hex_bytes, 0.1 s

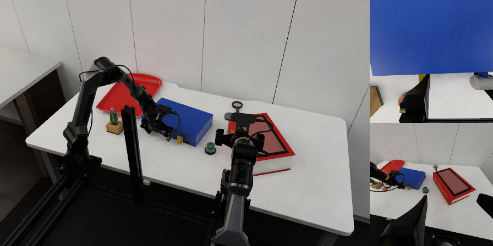R 186 702 788, 14 48 87, 99 2 -16, 100. L -112 969 1094, 14 97 22, 87 -1 -49, 100. Camera 991, 0 63 77, 100 -1 0

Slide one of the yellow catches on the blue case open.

8008008008008008000007FE81C804800800800000
